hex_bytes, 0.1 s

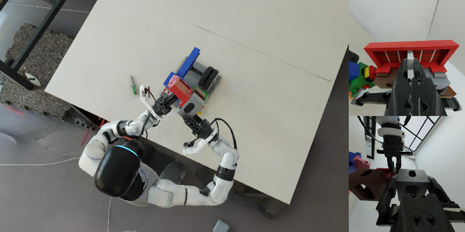R 39 1066 260, -74 -24 63, -12 -87 -47, 68. L 19 1087 344, 75 -38 53, -11 -88 -47, 12. Camera 1398, 0 97 23, 100 0 0

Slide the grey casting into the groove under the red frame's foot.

8068048017FF808803AB7800800800800800800FFF
